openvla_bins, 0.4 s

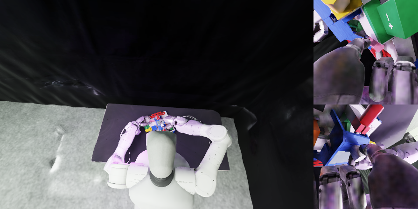R 47 188 1296, -50 57 65, 26 81 -52, 17, tips -37 -82 196, -34 -106 196, -18 -75 99, 1 -78 91, 19 -87 80. L -58 156 1394, 87 19 46, -27 -60 75, 20, tips -42 81 195, -40 109 195, -17 75 101, 3 76 93, 21 82 84. Camera 1324, 2 -53 -85

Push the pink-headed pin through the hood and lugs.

128 128 128 128 128 128 28 128 128 128 128 128 128 128 128 128 128 128 128 128 128 128 121 127 123 128 128 128 60 128 128 128 128 128 128 128 128 128 128 128 128 128 128 128
